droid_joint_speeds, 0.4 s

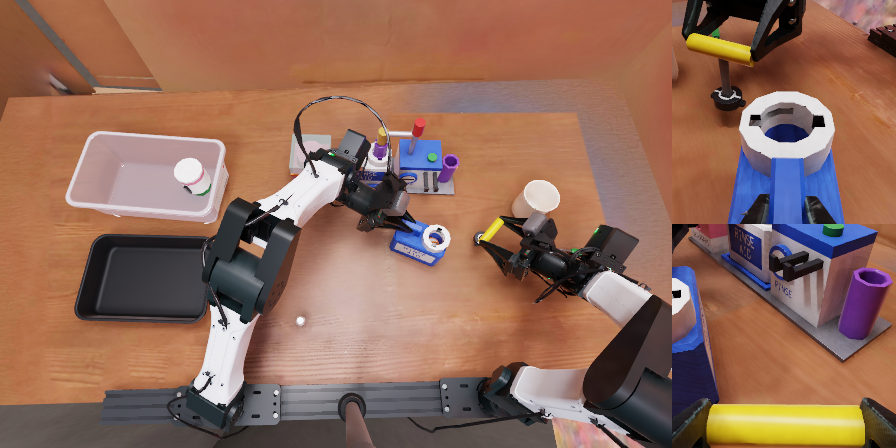R joints -36 91 34 -9 -69 -68, 304 -282 99, 67 66 -34, 72 -69 5, 63. L joints -29 133 98 -44 69 79, 324 -108 105, -40 -85 -35, -90 43 0, 14. Camera 68 36 801, 35 0 -94, -3 -100 -1

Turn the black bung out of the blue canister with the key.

[0.00, 0.17, -0.06, 0.23, 0.00, -0.01, 0.76, 0.00, 0.00, 0.00, 0.00, 0.00, 0.00, 1.00]
